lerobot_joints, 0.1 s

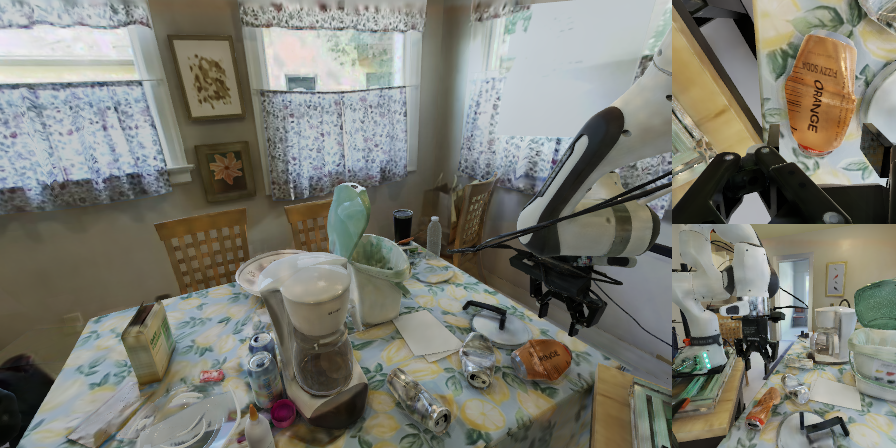R joints -86 -19 49 -169 29 154 55, 221 -231 160, -3 -2 -100, 88 -47 -2, 63. Camera 230 476 639, 63 -69 -36, -75 -65 -6
{"j1.pos": -86.0, "j2.pos": -19.1, "j3.pos": 49.3, "j4.pos": -169.2, "j5.pos": 28.8, "j6.pos": 153.8, "j7.pos": 54.5, "grip.pos": 71}

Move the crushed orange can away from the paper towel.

{"j1.pos": -90.7, "j2.pos": -12.8, "j3.pos": 49.3, "j4.pos": -167.4, "j5.pos": 26.0, "j6.pos": 157.9, "j7.pos": 54.9, "grip.pos": 72}
